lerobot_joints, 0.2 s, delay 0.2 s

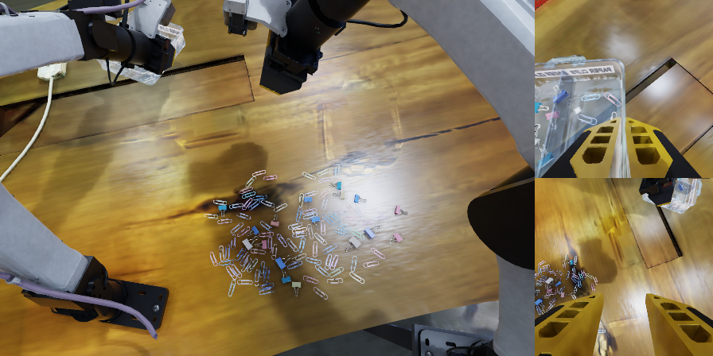R joints 39 130 137 -73 -24 -47, 363 67 214, 5 56 -83, 100 0 6, 44. L joints 4 110 73 -15 10 19, 491 316 90, 62 -13 -77, -29 -95 -8, 2. Camera 48 -1 563, 36 12 -92, 15 -99 -7
{"right_j1.pos": 38.6, "right_j2.pos": 129.5, "right_j3.pos": 137.2, "right_j4.pos": -72.7, "right_j5.pos": -23.5, "right_j6.pos": -47.0, "right_grip.pos": 47, "left_j1.pos": 3.9, "left_j2.pos": 109.6, "left_j3.pos": 73.3, "left_j4.pos": -15.3, "left_j5.pos": 10.1, "left_j6.pos": 18.8, "left_grip.pos": 2}

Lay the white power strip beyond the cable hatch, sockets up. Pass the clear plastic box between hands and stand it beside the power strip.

{"right_j1.pos": 38.3, "right_j2.pos": 130.2, "right_j3.pos": 135.6, "right_j4.pos": -72.0, "right_j5.pos": -23.6, "right_j6.pos": -47.1, "right_grip.pos": 48, "left_j1.pos": 6.6, "left_j2.pos": 118.9, "left_j3.pos": 88.5, "left_j4.pos": -18.4, "left_j5.pos": 0.3, "left_j6.pos": 8.1, "left_grip.pos": 0}
